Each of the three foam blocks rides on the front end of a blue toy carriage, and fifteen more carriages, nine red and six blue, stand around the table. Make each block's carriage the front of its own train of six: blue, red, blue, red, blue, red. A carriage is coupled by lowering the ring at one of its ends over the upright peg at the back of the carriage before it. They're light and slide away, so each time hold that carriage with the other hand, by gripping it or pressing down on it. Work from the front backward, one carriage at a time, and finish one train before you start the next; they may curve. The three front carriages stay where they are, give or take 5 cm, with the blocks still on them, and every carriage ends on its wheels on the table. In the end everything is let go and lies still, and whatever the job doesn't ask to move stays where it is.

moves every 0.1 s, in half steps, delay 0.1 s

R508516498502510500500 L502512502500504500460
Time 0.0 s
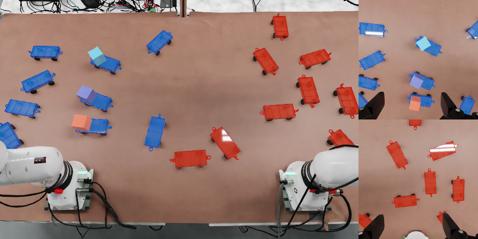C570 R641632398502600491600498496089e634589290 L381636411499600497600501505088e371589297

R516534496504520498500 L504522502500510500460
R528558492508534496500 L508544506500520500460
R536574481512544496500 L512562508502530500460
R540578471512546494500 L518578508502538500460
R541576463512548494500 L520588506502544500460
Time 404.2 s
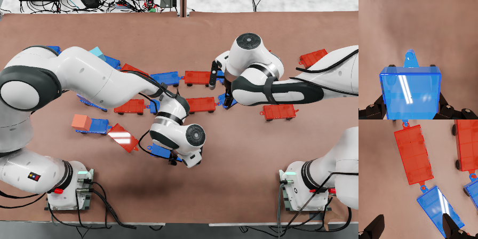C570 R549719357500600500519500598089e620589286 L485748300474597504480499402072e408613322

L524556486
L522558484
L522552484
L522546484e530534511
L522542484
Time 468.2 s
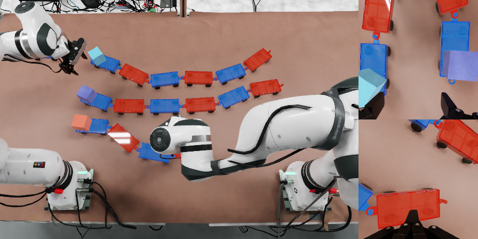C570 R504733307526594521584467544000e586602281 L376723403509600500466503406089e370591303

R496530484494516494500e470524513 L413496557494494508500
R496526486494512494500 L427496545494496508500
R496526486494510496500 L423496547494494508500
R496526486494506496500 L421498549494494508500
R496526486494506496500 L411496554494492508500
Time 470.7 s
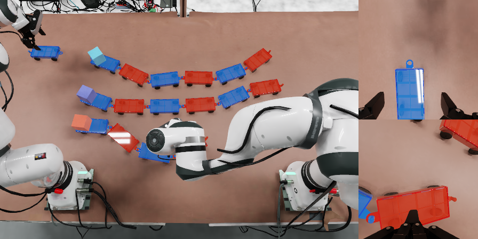C570 R503740306529594518586466539000e581606282 L317729444503600503491503400089e353616336

L440538527492494506500
L456538519494494506500
L472534510494496506500
L482530506494498506500
L484524506496498506500
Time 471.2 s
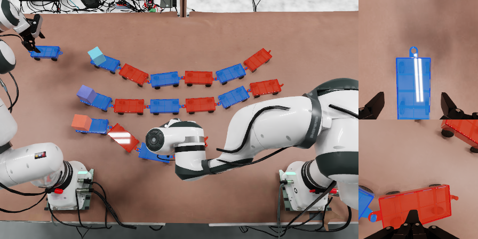C570 R503740305529594517586466538000e581607283 L311739447503600501493501400089e350625342

L484518508498498506500
L484508508498498506500
L484506508498498506500
L486504508498498506500
L486508508498498506500
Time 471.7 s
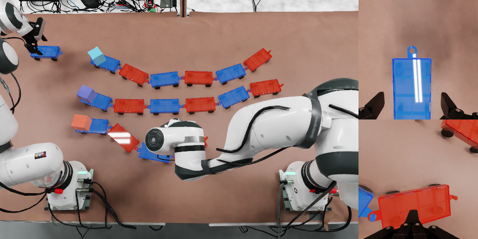C570 R503740305530594517586466539000e581607283 L311744447503600500493500400089e349628344

L486510508498498506500
L486510508498498506500
L486504508498498506500
L486498508498498506500
L486494508500498506500
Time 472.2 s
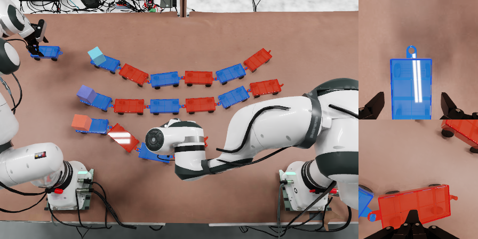C570 R503740305530594517586466539000e581607283 L310746447503600500493500400089e349629344

L486492508500498506500
L486492506498498506500
L488492504
L488492504
L488492504
L488492504
L488492504
L488494504
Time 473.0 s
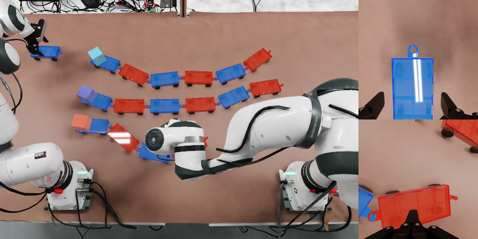C570 R503740305530594517586466539000e581607283 L310746448502600501493501400089e349629345

L490496500496498504500
L492498496
L494498494
L496498492
L496498492
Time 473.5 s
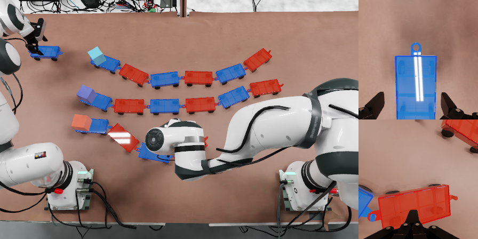C570 R503740305530594517586466539000e581607283 L309746449502600501494501400089e349630345

L496496492
L496496492
L496496492
L496498492
L496498492
L496498494
L496498494
L496498494
